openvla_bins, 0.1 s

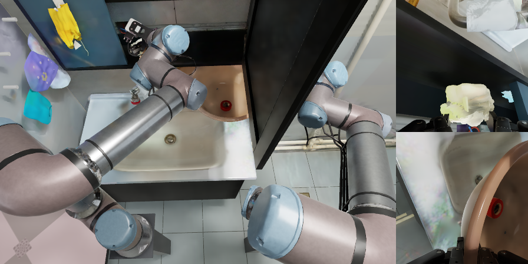R 238 -129 932, -49 10 87, -79 -48 -39, 16. L -214 -332 899, -51 -27 82, -77 56 -30, 50. Camera 1008, -2 -48 -88

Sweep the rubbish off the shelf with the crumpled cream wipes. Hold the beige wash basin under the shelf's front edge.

128 128 128 128 128 128 0 128 128 128 128 128 128 29
